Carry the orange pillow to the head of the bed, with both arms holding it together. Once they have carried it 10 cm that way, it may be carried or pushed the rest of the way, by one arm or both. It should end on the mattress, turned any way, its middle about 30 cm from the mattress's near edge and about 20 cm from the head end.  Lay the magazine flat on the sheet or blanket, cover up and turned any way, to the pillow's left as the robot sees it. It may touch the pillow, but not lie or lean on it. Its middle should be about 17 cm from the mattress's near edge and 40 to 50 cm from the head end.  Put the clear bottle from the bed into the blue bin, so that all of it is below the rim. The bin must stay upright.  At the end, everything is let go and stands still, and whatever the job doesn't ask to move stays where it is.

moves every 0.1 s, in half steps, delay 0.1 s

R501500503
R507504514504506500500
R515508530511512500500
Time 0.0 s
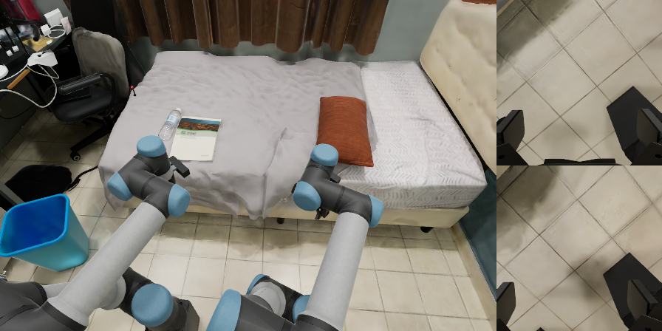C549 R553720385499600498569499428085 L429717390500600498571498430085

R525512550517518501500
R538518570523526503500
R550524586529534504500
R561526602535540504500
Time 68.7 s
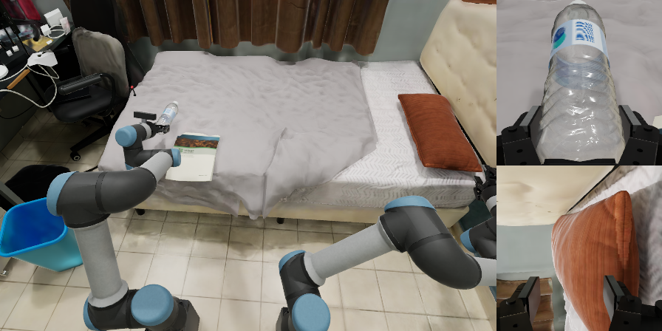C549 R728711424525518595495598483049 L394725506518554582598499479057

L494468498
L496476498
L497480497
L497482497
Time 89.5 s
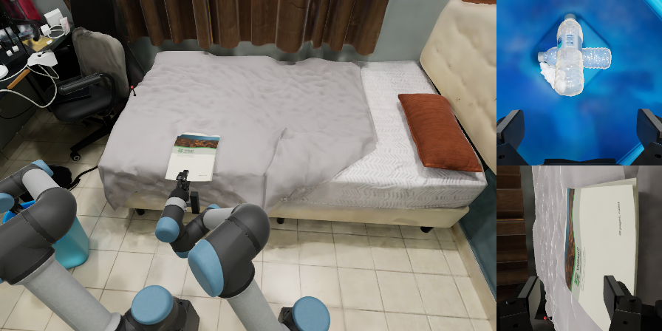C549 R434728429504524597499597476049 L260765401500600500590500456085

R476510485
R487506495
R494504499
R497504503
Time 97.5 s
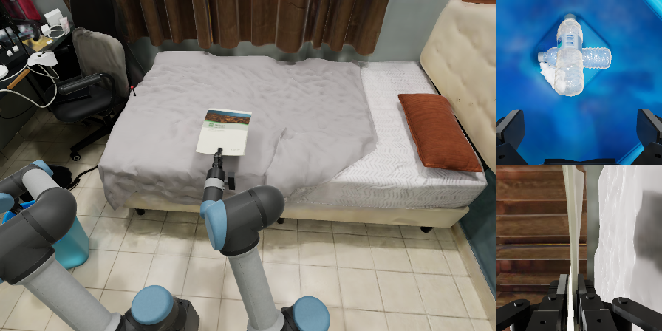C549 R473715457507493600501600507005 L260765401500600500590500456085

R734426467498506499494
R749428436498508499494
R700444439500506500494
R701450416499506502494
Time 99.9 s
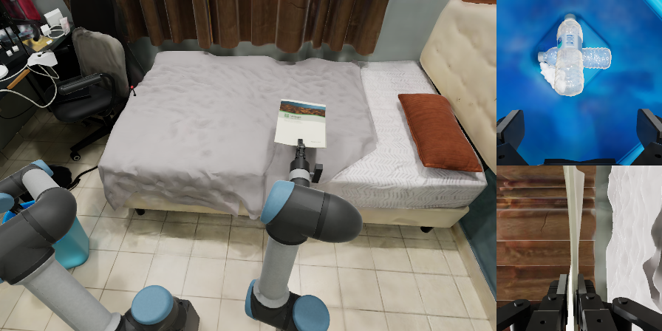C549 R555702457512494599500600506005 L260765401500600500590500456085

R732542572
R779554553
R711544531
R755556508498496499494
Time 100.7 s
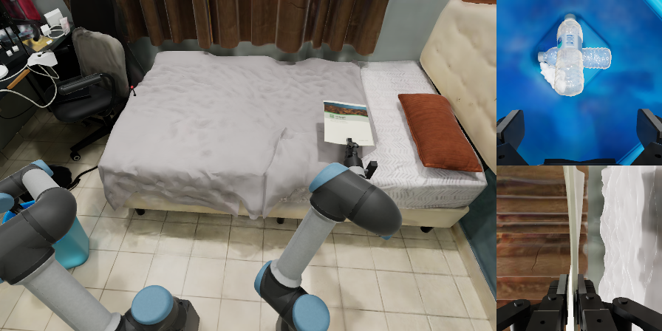C549 R612712467509495599501600505005 L260765401500600500590500456085

R734566425
R720568411497498501494
R700566407
R661556418
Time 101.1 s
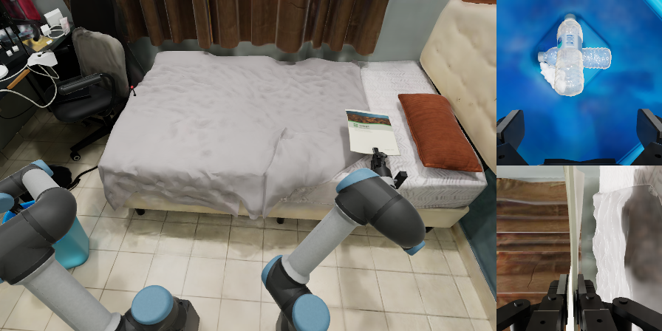C549 R640720459508496600500600504005 L260765401500600500590500456085

R610540440
R565526465
R534516482
R517510492
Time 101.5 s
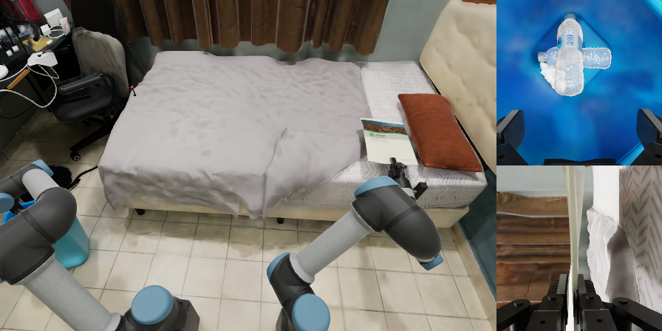C549 R656725451508496600500600504005 L260765401500600500590500456085

R508506497
R504506500
R504504502
R501504503
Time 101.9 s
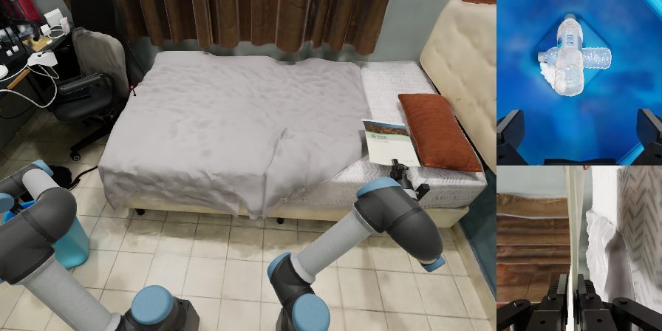C549 R657725450508496600500600504005 L260765401500600500590500456085

hold
hold
hold
R502510501498498499494
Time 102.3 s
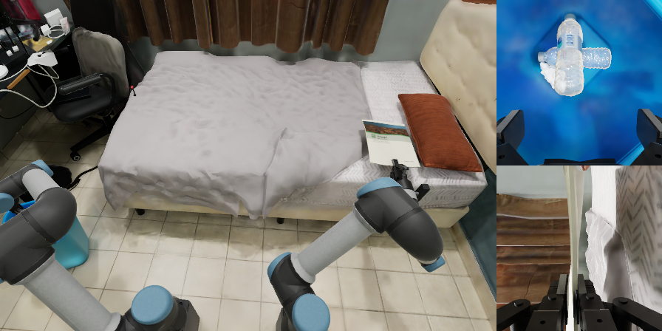C549 R658726450508496600500600504005 L260765401500600500590500456085

R504522500
R508532501496498500494
R511540500
R512544498
R514546497496500500494
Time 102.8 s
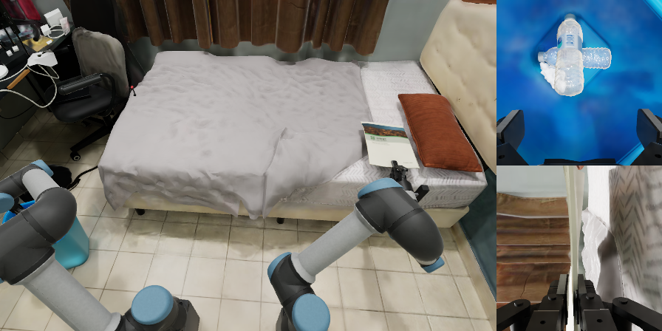C549 R658729450507498600500600503005 L260765401500600500590500456085

R514548497
R512542497
R510536498
R505532498
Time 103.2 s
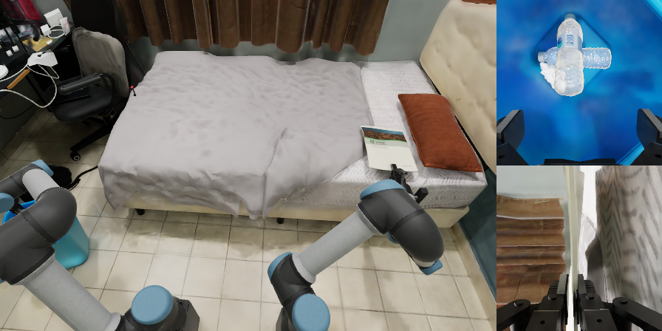C549 R660735450507499600500600501005 L260765401500600500590500456085

R503528499
R503526499
R503518499496500500514
R502510501492500499500
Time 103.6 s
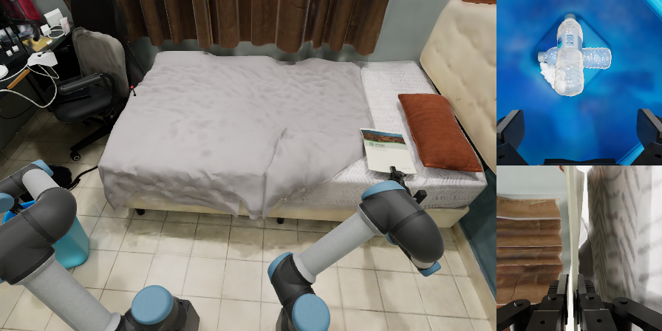C549 R660738450507499600500600501005 L260765401500600500590500456085

R502504501489500500513
R500498500487500499513
R500500500500500500500
R500500500
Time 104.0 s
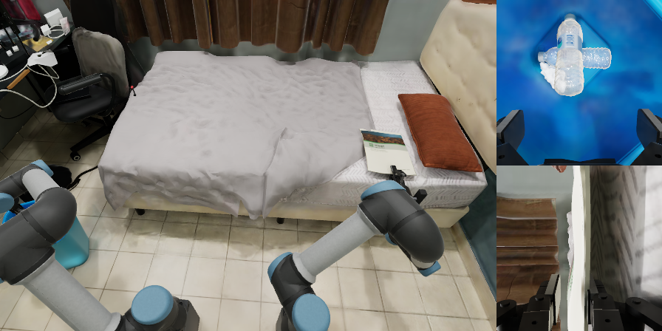C549 R660739450507502600500600498019 L260765401500600500590500456085

hold
hold
hold
hold
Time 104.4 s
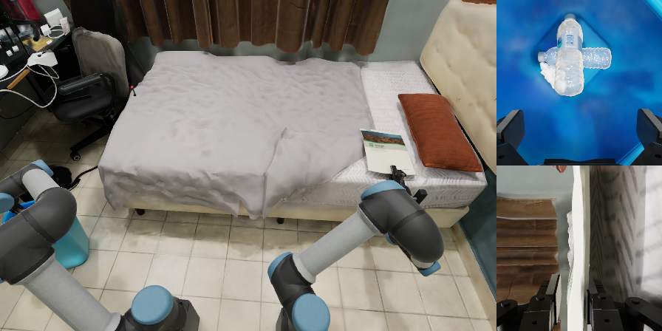C549 R660738450507501600500600499019 L260765401500600500590500456085

hold
hold
R498496499482500501500
R499490497466500503500
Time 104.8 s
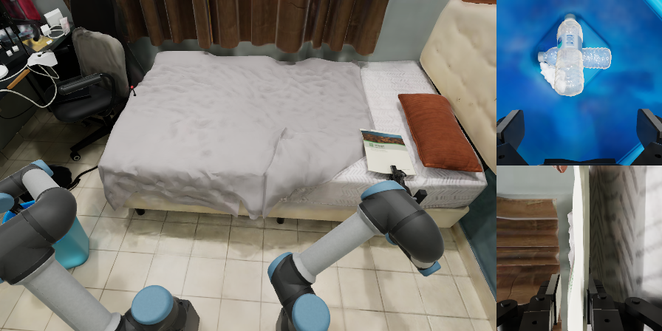C549 R660738450507501600500600499019 L260765401500600500590500456085

R498490499453500504505
R498492499442500504505
R496492505438500504522
R493492510433498504521
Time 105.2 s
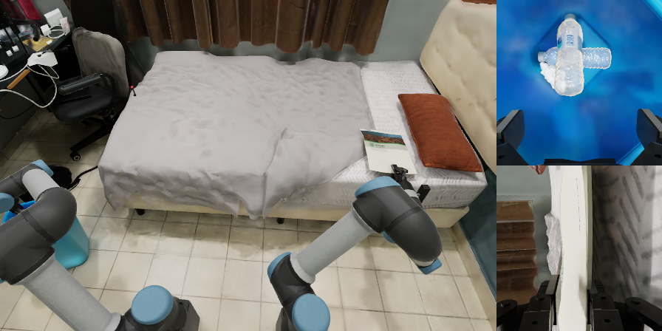C549 R661738451508518598498598482021 L260765401500600500590500456085

R492492514430498505533
R491490516430498505533
R490492518430498505532
R492494518429498504530
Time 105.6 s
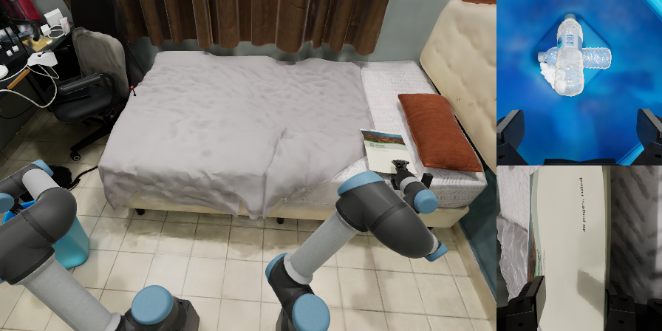C549 R661737453507545589496590456048 L260765401500600500590500456085

R492498518429498503530
R495500517429498503527
R494498499447498501515
R494494484462498501513
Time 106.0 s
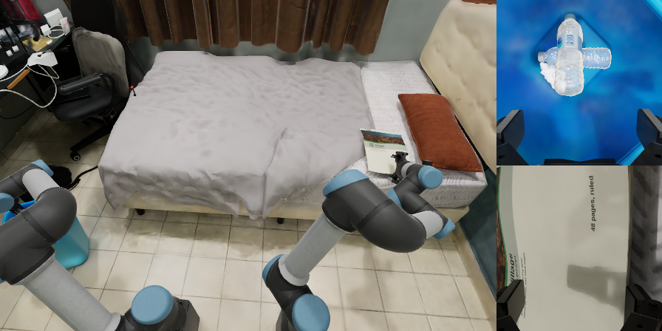C549 R661738455505569573494573432078 L260765401500600500590500456085

R493492480478498500500
R495490470489498500500
R496490464
R495490470
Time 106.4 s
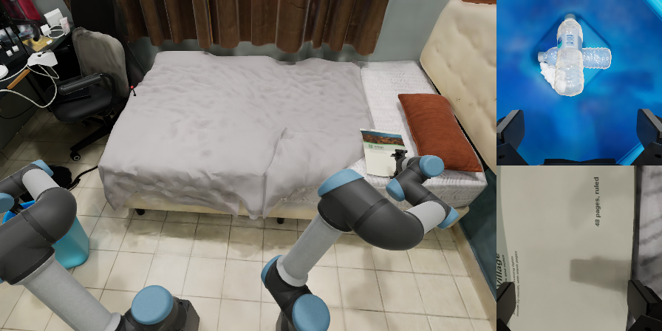C549 R661738453504577564494564423085 L260765401500600500590500456085

R496482468
R495474470
R495466470
R496462468
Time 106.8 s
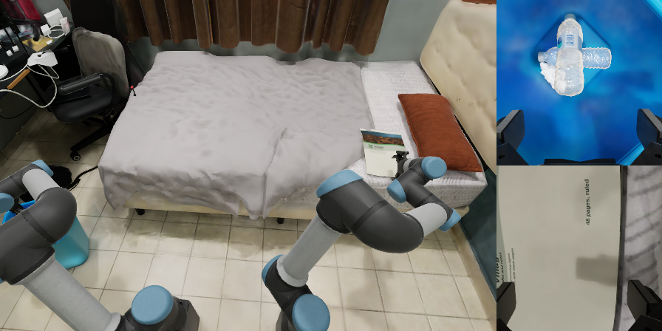C549 R660737450504577563494563423084 L260765401500600500590500456085

R496458468
R494458467
R494456467
R494458467
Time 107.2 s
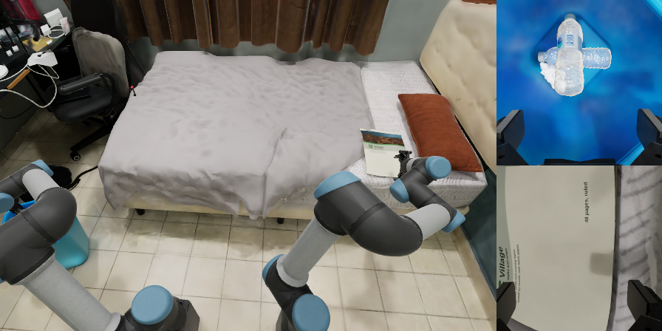C549 R660733446504577563494563423084 L260765401500600500590500456085

R496458468
R496458468
R496458468
R494458467
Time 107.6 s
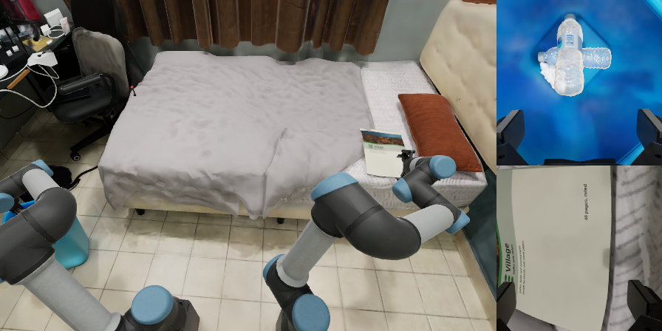C549 R660728443504577563494563423084 L260765401500600500590500456085

R494456467
R494456467
R494456467
R494460467
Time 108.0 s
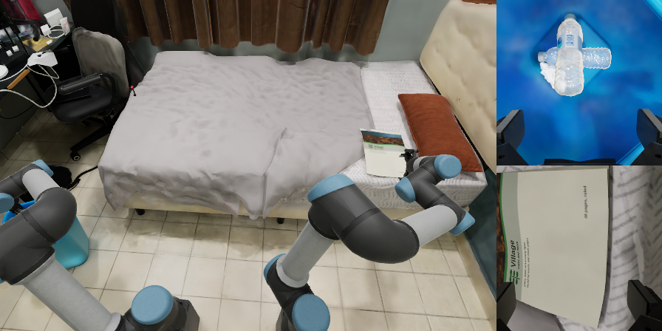C549 R660723440504577563494563423084 L260765401500600500590500456085

R495468476
R496478483
R496486490
R497490492
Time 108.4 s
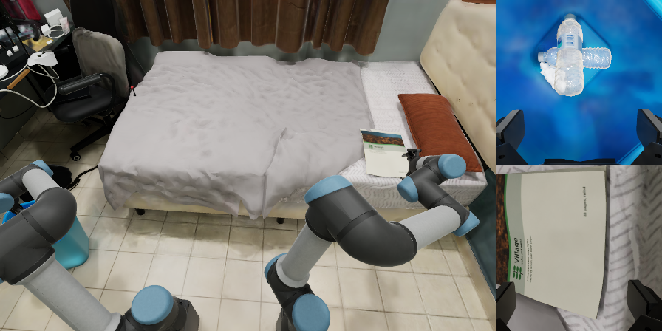C549 R659720437504577563494563423084 L260765401500600500590500456085

R498494495
R497496497
R499498497
hold
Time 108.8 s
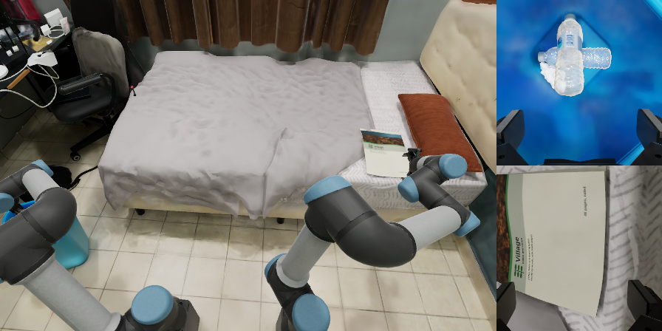C549 R659719436504577563494563423084 L260765401500600500590500456085

hold
hold
hold
hold
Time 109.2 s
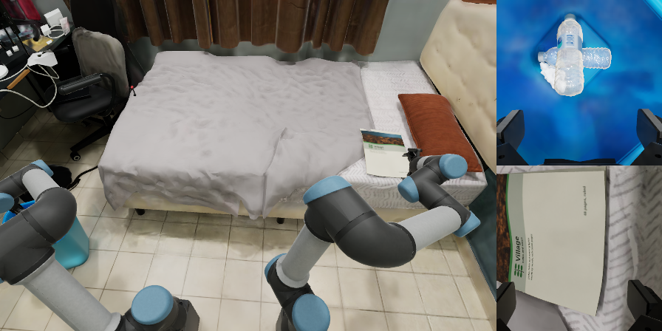C549 R659718436504577563495563423084 L260765401500600500590500456085

hold
hold
hold
hold
